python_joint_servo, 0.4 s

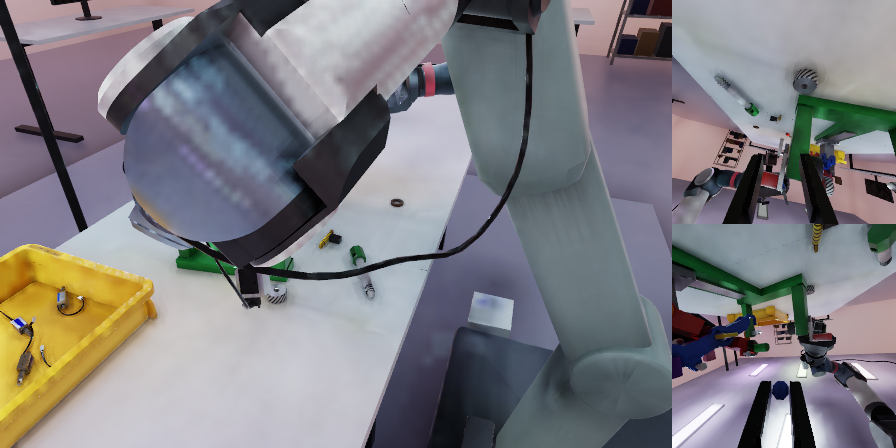R joints -12 -38 13 -105 -108 53 12, 285 -64 183, 22 94 -26, -96 26 13, 16. L joints -27 77 -42 -112 108 41 -28, 233 164 125, -3 -69 -72, 96 18 -22, 36. Camera -87 676 538, 33 -77 -54, -92 -39 -1
right.servo_j([-0.206, -0.665, 0.225, -1.841, -1.882, 0.925, 0.208])
right.gripper.move(0.016)
left.servo_j([-0.465, 1.345, -0.728, -1.961, 1.889, 0.719, -0.495])
left.gripper.move(0.036)

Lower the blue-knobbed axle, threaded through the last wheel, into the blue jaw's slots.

right.gripper.move(0.000)
left.servo_j([-0.643, 1.329, -0.894, -2.051, 1.394, 0.774, -0.881])
left.gripper.move(0.038)
